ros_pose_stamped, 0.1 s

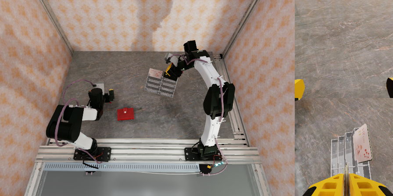R 435 -116 188, 19 68 -71, 94 -32 -5, 6. L 372 289 65, 88 9 -47, 8 -100 -3, 93. Camera -165 1 938, 49 0 -87, 1 -100 0
right_pose: {position: {x: 0.4354, y: -0.1161, z: 0.1875}, orientation: {x: -0.758, y: -0.530, z: -0.295, w: 0.240}}
right_gripper: {position: 0.0063}
left_pose: {position: {x: 0.3718, y: 0.2892, z: 0.0646}, orientation: {x: -0.858, y: -0.028, z: -0.512, w: 0.034}}
left_gripper: {position: 0.0930}

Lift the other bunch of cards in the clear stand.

right_pose: {position: {x: 0.4597, y: -0.1202, z: 0.1866}, orientation: {x: -0.751, y: -0.527, z: -0.297, w: 0.266}}
right_gripper: {position: 0.0050}
left_pose: {position: {x: 0.3719, y: 0.2893, z: 0.0649}, orientation: {x: -0.857, y: -0.029, z: -0.513, w: 0.035}}
